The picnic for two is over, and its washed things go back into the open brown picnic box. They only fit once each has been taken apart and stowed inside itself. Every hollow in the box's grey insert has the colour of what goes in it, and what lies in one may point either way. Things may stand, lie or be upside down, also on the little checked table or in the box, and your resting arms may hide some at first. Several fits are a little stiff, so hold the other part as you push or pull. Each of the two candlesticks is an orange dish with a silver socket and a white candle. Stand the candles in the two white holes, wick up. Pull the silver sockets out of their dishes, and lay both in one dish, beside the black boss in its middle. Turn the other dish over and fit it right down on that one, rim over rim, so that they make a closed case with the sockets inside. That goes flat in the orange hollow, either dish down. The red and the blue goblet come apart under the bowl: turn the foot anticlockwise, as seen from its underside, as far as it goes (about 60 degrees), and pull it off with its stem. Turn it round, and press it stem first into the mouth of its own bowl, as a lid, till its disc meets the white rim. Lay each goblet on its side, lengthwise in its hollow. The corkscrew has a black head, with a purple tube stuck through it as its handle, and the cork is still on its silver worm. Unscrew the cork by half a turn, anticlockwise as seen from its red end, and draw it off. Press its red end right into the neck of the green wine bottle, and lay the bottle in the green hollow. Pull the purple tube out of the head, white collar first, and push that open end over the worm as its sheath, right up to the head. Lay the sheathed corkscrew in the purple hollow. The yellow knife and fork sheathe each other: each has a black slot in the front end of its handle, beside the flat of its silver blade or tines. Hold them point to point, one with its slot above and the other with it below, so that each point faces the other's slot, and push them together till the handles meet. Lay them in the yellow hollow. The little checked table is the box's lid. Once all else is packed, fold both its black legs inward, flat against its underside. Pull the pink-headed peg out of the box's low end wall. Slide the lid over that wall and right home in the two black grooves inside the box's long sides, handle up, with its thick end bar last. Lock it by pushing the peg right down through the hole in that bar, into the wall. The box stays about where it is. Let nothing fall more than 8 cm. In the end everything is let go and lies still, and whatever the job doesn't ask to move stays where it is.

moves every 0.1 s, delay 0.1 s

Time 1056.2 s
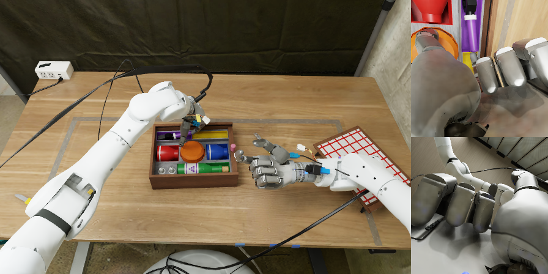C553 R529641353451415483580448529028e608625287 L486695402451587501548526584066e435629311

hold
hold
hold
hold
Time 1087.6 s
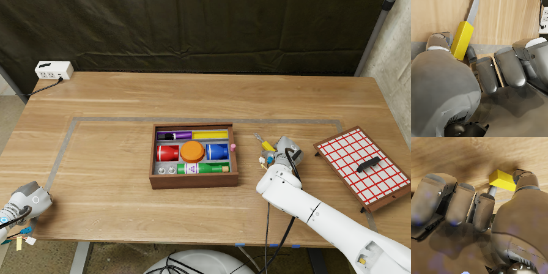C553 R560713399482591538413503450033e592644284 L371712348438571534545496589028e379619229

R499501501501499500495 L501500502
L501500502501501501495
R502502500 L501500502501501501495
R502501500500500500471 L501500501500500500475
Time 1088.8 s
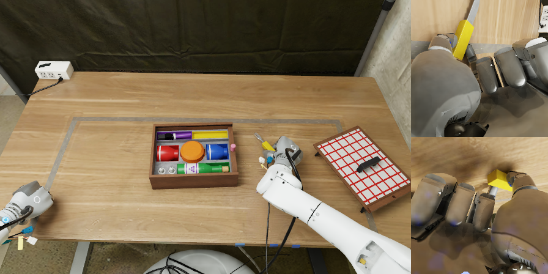C553 R560713400481590538414503449017e592644284 L371713348438570535545496589017e379619229

R500496499 L500495500
R500492499 L500490500
R499484501 L501483500
R499476503 L502479499500501499490
R497474503503498501490 L505480499500501497490
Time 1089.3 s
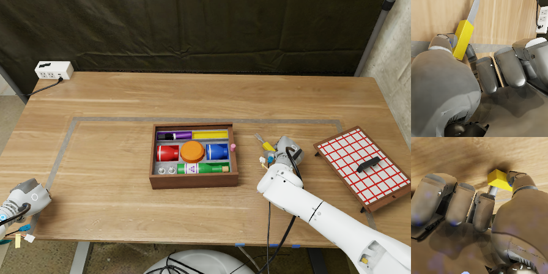C553 R560711399482591536414503450017e594643283 L371708348438571535545496589017e379617228

R495476501504496501490 L508483499500501495490
R492478496504491502490 L516484499500501490490
R488478492505488504490 L522483499500501486490
R487474488506485504490 L526480499501502483490
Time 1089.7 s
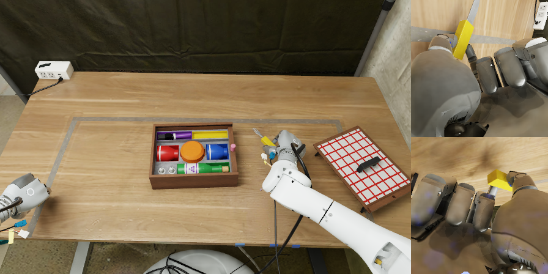C553 R557702398476589538418503443017e600639281 L376702348447577535545491589017e378615227

R485473485507483504490 L528479499501502481490
R485472484507482504490 L528478499500501481490
R486474484506482504490 L527479500499501481490
R486473484506483504490 L528478500500502481490
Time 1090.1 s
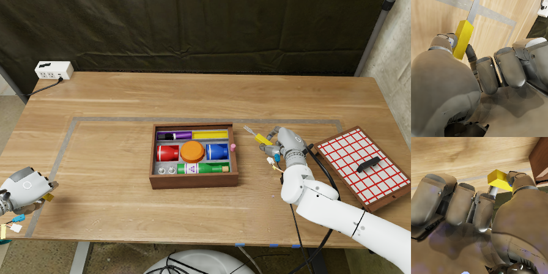C553 R551691393460583539434503425017e612629274 L388694348470589536543479588017e378614226

R486473485507483504490 L527478501501502481490
R485473485507483504490 L528477501501501481490
R486473485507483504490 L528478500500501481490
R486472486507483504490 L529479500500502481490
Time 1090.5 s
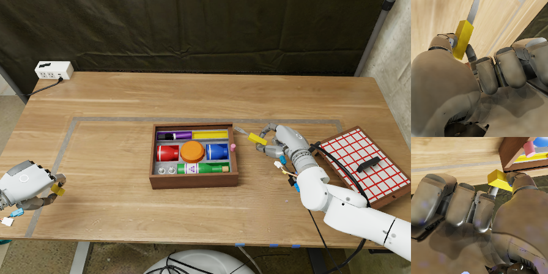C553 R544681387446577534454507412017e619619269 L401685348497593536537467587017e378615226

R487472487507483504490 L529480500500502481490
R487472488507483504490 L529480500500501481490
R487472488507483504490 L530480500500501481490
R486471489507483504490e500501498 L530480500500502480490
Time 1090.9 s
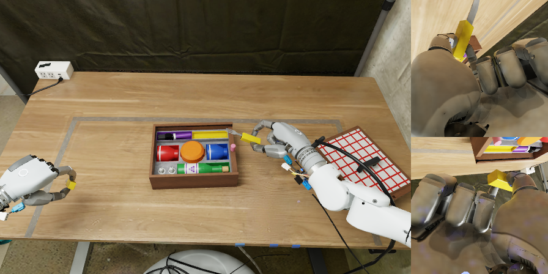C553 R537670380433570525476512404017e622613266 L412676348523590536529458586017e378616228

R486470490507483504490e498506500 L531480499500502480490
R485471489507483505490 L530481500500502480490
R484473487507483505490 L531480499500502480490
R483470489508483505490 L531481500499502480490
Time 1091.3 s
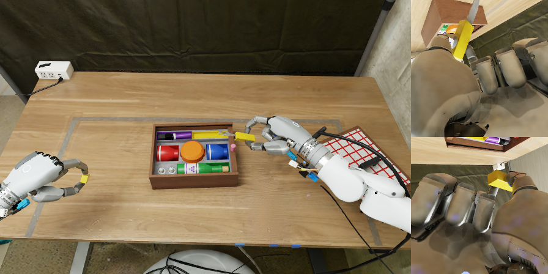C553 R531660374424564513500520402017e621614267 L425667348548580535518452586017e379620230

R483467491508483506490 L532480499500502480490
R484468492507484506490 L532480499500502480490
R484471492507485505490 L533480499500501480490
R487477495506489504490e488515513 L534479499500502480490
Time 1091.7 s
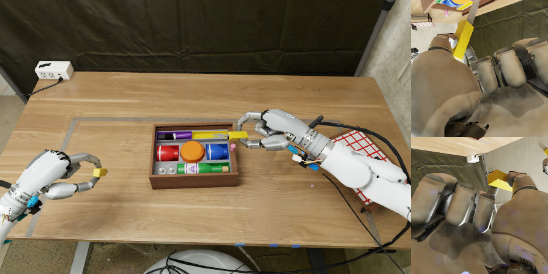C553 R526651370419559501519528406017e619618272 L435660348567566533507449586017e381624232

R491483498504493503490e490512509 L534478499500502480490
R495489499502497502490 L521486500500501488490
R497495499 L522486499500501487490
R498496500 L526481500500501483490
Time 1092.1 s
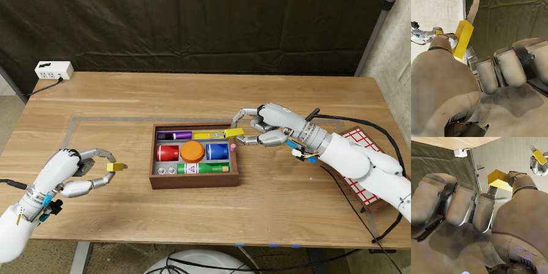C553 R522645368417556495528533410017e615622276 L447653348582547532496449586017e386632233

R498496500 L534479498501502480490
R498496500 L534477499501502479490
R498496499 L521485500500502487490
R499497499 L521485499500502487490
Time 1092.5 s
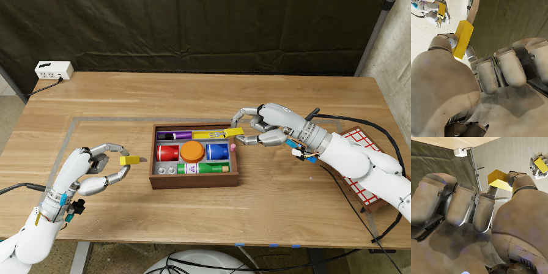C553 R522645368417556495528533410017e615622276 L457646347592526530485452586017e392639234

R499498499 L526480500500501483490
L522486498501501487490
L522485499501501487490
L525481500500501483490
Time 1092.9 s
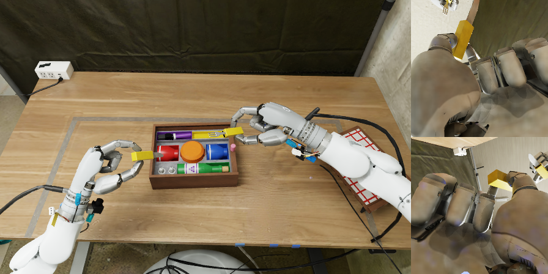C553 R522645368417556495528533410017e615622276 L465640347595509529478455587017e398645236

L521485499500501487490
L520485499500501487490
L520484501500501486490
L521485499500501487490
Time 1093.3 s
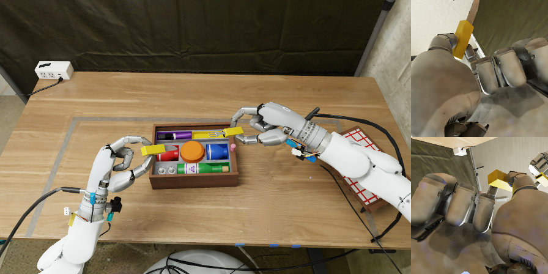C553 R522644368417556495528534410017e615622276 L473635347596492527472460587017e405650237

L517487500501501489490
L514488500500501490490
L513490500500501491490
L510492500500500493490
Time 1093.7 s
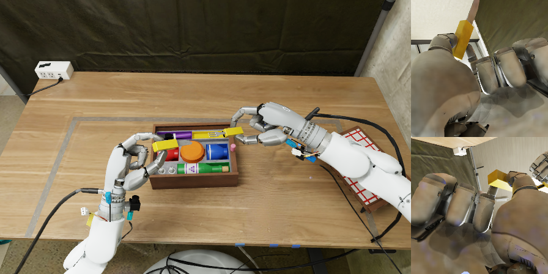C553 R522644368417555495528534410017e615622276 L480630347594478526468464588017e413655238

L508493500500500495490
L506495500500500496490
L505495500501500496490
L505494500501500495490
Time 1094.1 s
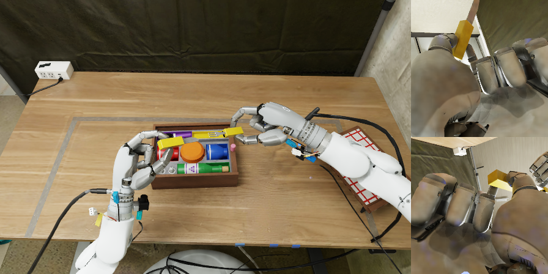C553 R522644368417555495528534410017e615622276 L482628347593473526466467588017e416656239

Re498505499 L506494500500500495490
Re498505499 L506495499500500496490
L503497500
R501502501 L501498500
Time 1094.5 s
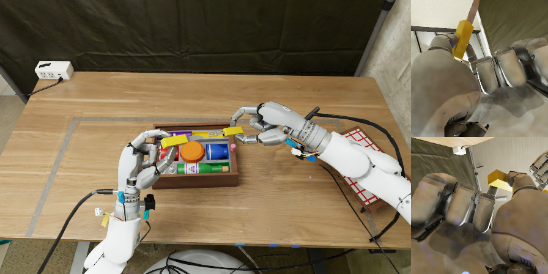C553 R522644368417555495528534410017e615623276 L485627347591467525464468588017e420658240

hold
hold
hold
hold
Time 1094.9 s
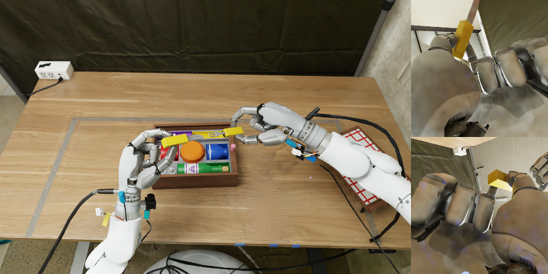C553 R522644368417556495528534410017e615623276 L485626347591467525464468588017e420658240

hold
hold
R491495496502499499490
R483491493503499498490
R485490493
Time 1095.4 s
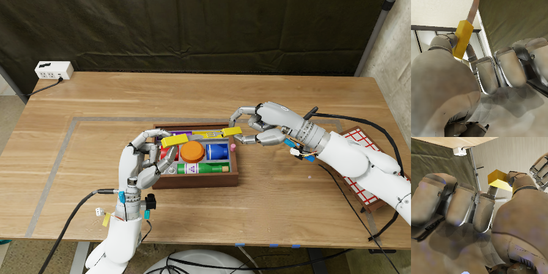C553 R520644367418556495529535411017e615623275 L485626347591467526464468588017e420658240

R489492494
R490494495501500499490
R490494494
R494496496
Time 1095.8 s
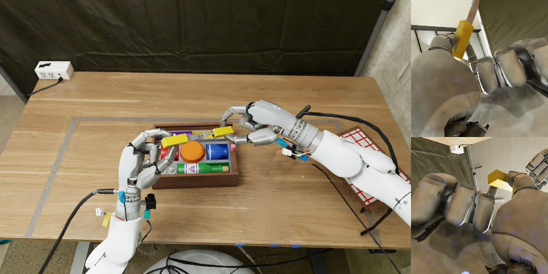C553 R515640365418557496530536411017e616622275 L485626347591467526464468588017e420658240

R496497497
R495497497
R494497496
R495497496e499504496
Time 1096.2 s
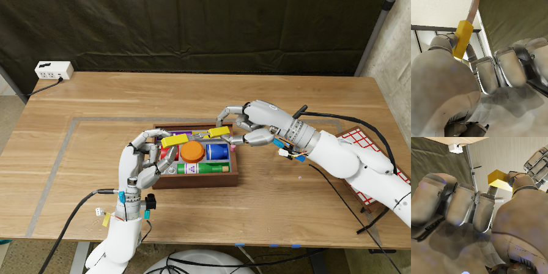C553 R512639364418557496530536412017e616622274 L485626347591467526464468588017e420658240

R496498496e499504496
R495497496
R496499497
R498499499
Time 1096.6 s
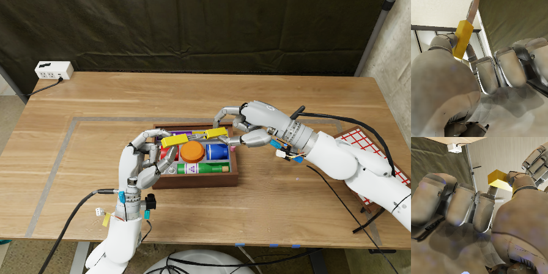C553 R511638362418557496530536412017e616623273 L485626347591467526464468588017e420658240

hold
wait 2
R499499499501500500490
R498499498502500501490
R498499498
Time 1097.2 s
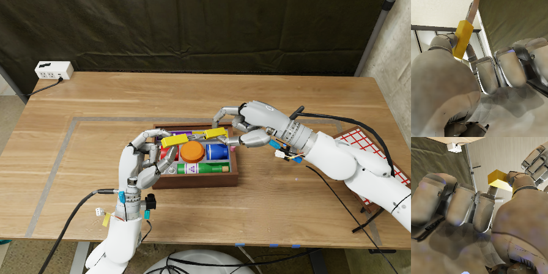C553 R510638362418557496530537412017e616623273 L485626347591467526464468588017e420658240

R497499498
R497499498
R497498498
R497498498
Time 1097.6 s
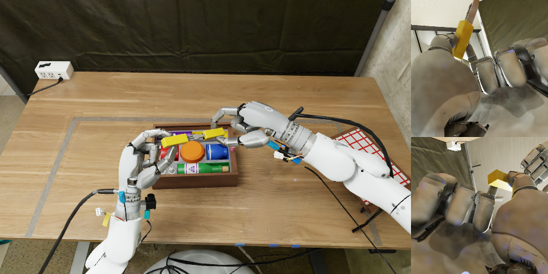C553 R509638362418557497530538412017e616623272 L485626347591467526464468588017e420658240

R496498497
R495497496
R493496494
R493495493
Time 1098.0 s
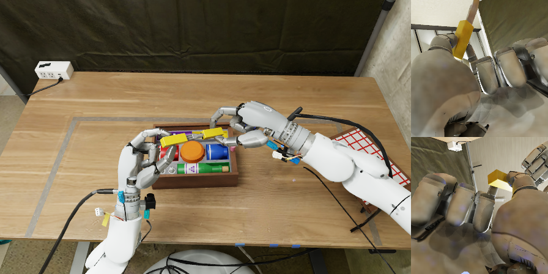C553 R509638362418557498529537412017e616623272 L484626347590466526463468587017e420658240

R492495492 L502502500
R490495490e498506497 L503502499
R490495490e498506497 L504503499
R488494488 L505503499
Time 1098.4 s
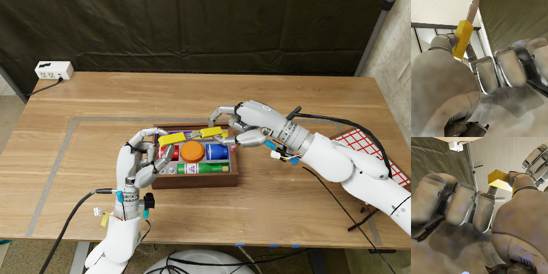C553 R508637362418558499528537411016e616623271 L483625347590465526462468587017e420658240

R487494487500497501490 L506504499
R500500500500500500490 L507504499
R500500500 L508505498499502502490
L508505498499502502490
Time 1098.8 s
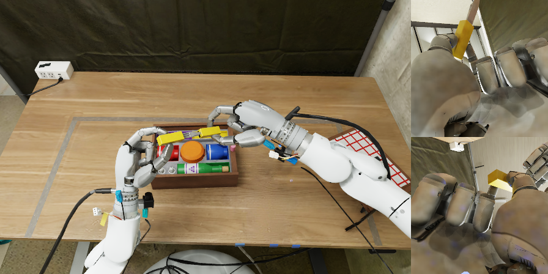C553 R507637362419558499527537411016e616624271 L483625347590465527462468587017e420658240

R497498497 L505503499
R497498497 L505503499
R498498497 L505503498
R498499498 L505503498
R500500497500498501490 L505503499
R501501497500497502490 L504503499
R501502496500497503490 L503503499
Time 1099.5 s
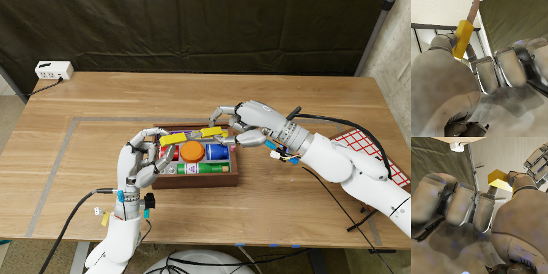C553 R508638362418558499527537411016e616624271 L484626347590466526463469588017e420658240

R501503496499497503490 L501502500
R499501497499497502490
R498499497
R497497497
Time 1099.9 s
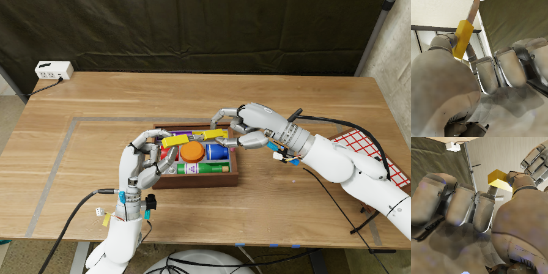C553 R509639362417556496529536411016e615626272 L485626347591467525464468588017e420658240

R496497496
R496497495
R496497494
R496498495
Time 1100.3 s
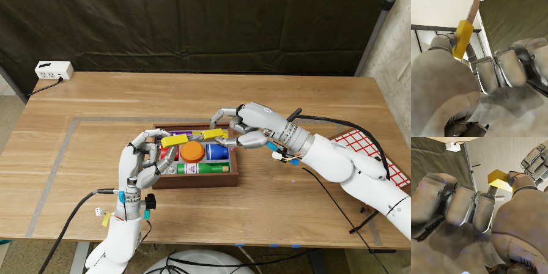C553 R509639362417556496529536411016e615626272 L485626347591467525464468588017e420658240

R496498495
R496498496
R495498497
R495498497
R496497497
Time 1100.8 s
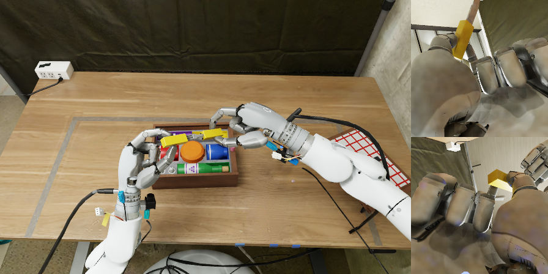C553 R508638362417556496529536411016e615626272 L485626347591466525464469588017e420658240

R497497497
R497496497
R498496496
R498496495
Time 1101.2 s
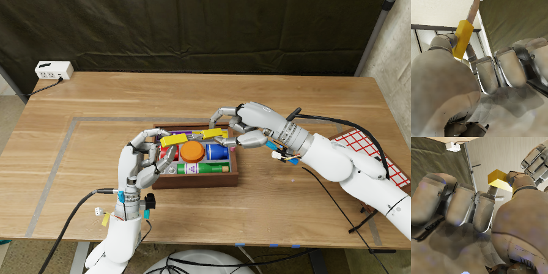C553 R508638362417556496529536411016e615626272 L484626347591466525464468588017e420658240

R498496494
R498497494
R497498494
R497499494
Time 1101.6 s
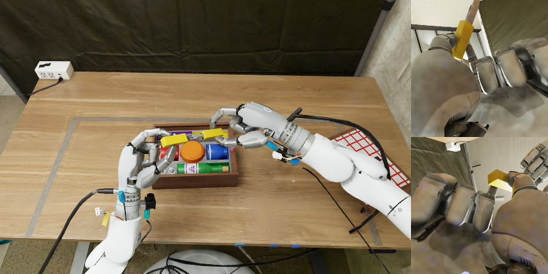C553 R509638362417556496529536411016e615625272 L485626347591466525464468588017e420658240

R496498495
R494497495
R492496494
R490494492
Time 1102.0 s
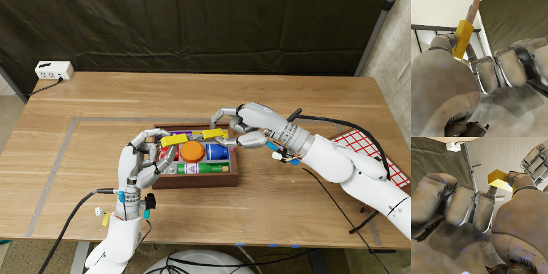C553 R509638362417556496528536411016e615625272 L484626347591466525464469588017e420658240

R488493490
R487492488 L503501498
R486491486501497501490 L504501498
R486491484501497501490 L505502498
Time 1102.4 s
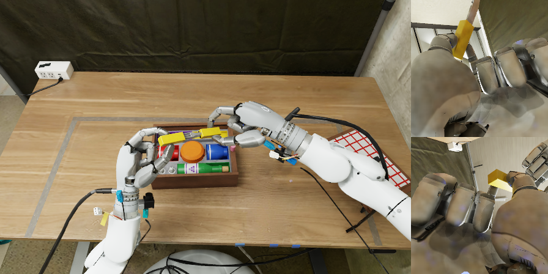C553 R507638362417556497527535411016e615625271 L483625348590465526462469587017e420658240

R484490482501496501490 L507503497
R483490481501496501490 L508503497
R482489480501495502490 L509504497
R500500500500500500490 L509505497499502503490
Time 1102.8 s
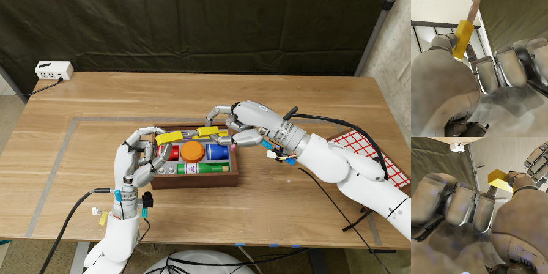C553 R506637362418557499526535410016e616624271 L482625348590464527462469587017e420658240

R500500500 L510506498499502503490
R498498498 L509506497
R496496495 L507503496
R496496495 L507503496
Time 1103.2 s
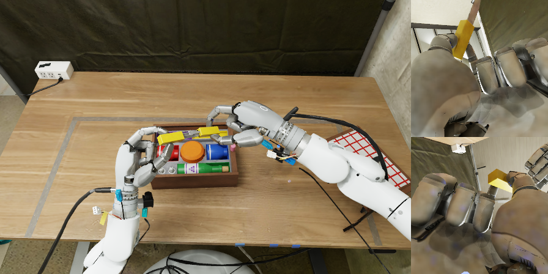C553 R507638363419558499525534410016e616624271 L483625348590466527462469587017e420658240

R498497497 L507503496
R500498498 L507503496
R501499499 L506503497
R499498499 L504502497
R498497498 L503501498
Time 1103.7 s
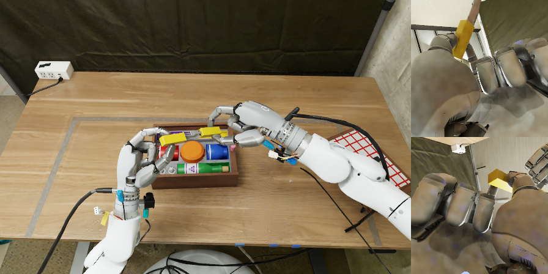C553 R507638363418558499526534410016e616624271 L484626348591467526463468588017e420658240

R497496497 L502501498
R497497497
R497497497
R497497498
R497497498
R498497498
R499498499
R501499499
R502498497501500499490
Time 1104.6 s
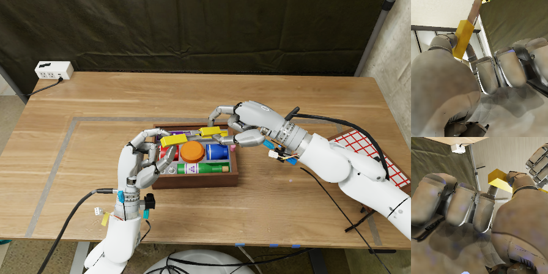C553 R508638363418558499526535410016e616624271 L484626347591467525464468588017e420658240

R502498495502501497490
R503498493503502496490
R503498491502502496490
R501499492 L498499501
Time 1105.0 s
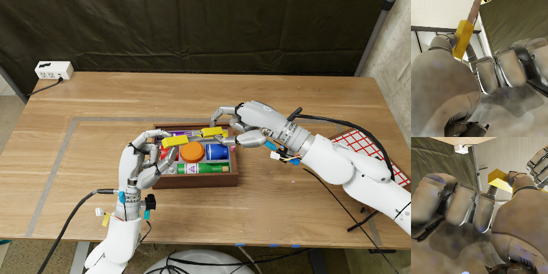C553 R509637362421561502525536410016e618622269 L485626347591467525465468588016e420658240

R498500493e499505495 L498499502
R496499494e496510496 L497499502
R495499494 L497499503
R495499493 L497499502
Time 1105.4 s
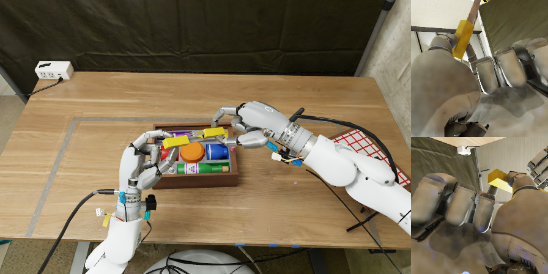C553 R509637362422562504524536410016e619621267 L486626346591467525465468588016e420658239

R495499492 L497499502
R494500492 L497499502
R494500493 L498499502
R494500494e496510499 L498499502
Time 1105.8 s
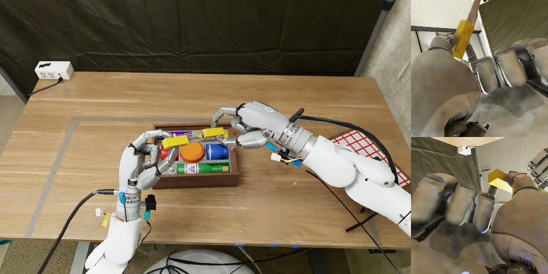C553 R509637362422562504524536410016e618622267 L485626346591467525465468588016e420658239

R494500494e495511499 L498499502
R494500495 L499499502
R495499495 L499499502
R496498494
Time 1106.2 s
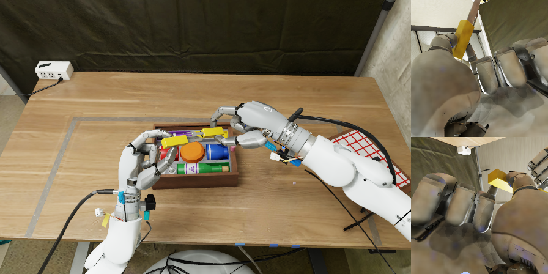C553 R509637362422562504524536410016e617624266 L485626347591467525464468588016e420658239

R497497494
R497497493
R498497493
R497498492 L499500502
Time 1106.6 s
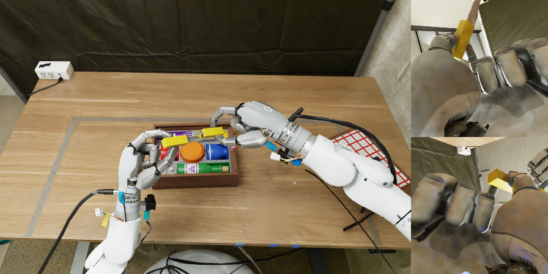C553 R509637362422562504524536410016e617624266 L485626346591467525465468588016e420658239

R497498491e498505496 L499500502
R496500491e497507496 L498500502
R495501492 L498500503
R493502493 L498500503
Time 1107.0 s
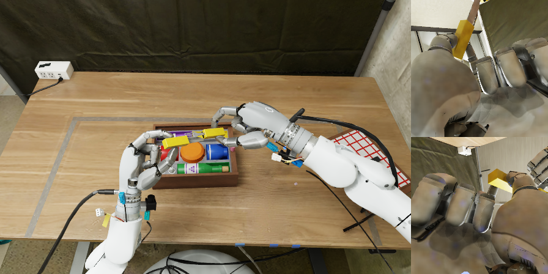C553 R510637361422562504524536410016e617625265 L485626346591467524465468588016e420658239

R493502494 L498499503
R492502494 L498499503
R492501495 L498499502
R493499495 L499499502
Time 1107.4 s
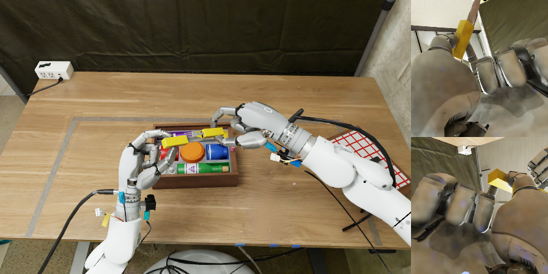C553 R509637362422562504523536410016e617626265 L485626347591467525464469588016e420658239

R495498495
R496497495
R497496494
R498496493
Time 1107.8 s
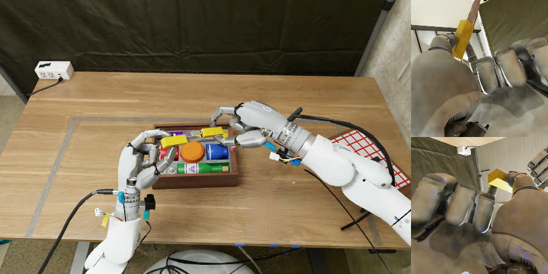C553 R509637362422562504524536410016e616626266 L485626347591467525464469588016e420658239

R498496492
R498497491
R497498491 L499499502
R495499491 L499499502
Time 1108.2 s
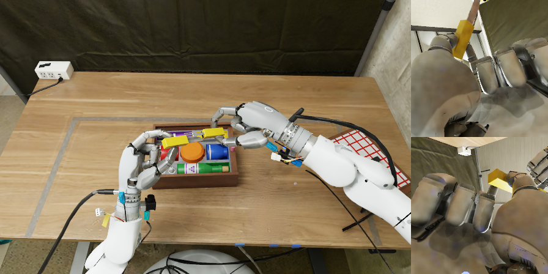C553 R509637361422562504524535410016e617625265 L485626346591467525465468588016e420658239

R494501491 L498499503
R493501492 L498500503
R492502493501497500490 L498500503
R493500493500497500490 L498500502
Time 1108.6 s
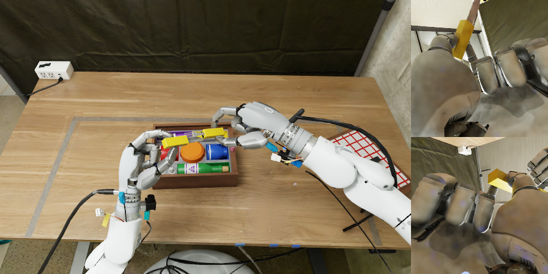C553 R509637362422562505523536410016e617625265 L485626346591467525465468588016e420658239

R494498493 L499499502
R491496491 L499499502
R489495489 L499499502
R487493487
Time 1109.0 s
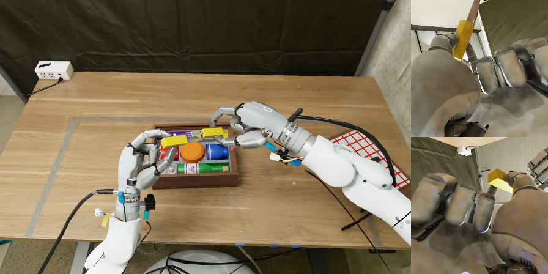C553 R509637362422563504524536410016e617626265 L484626347591467525464469588016e420658239

R485493485501497501490
R484492484501496501490e498505497 L503501501
R483492482500496501490 L504502500
R481491480500496502490 L505502500
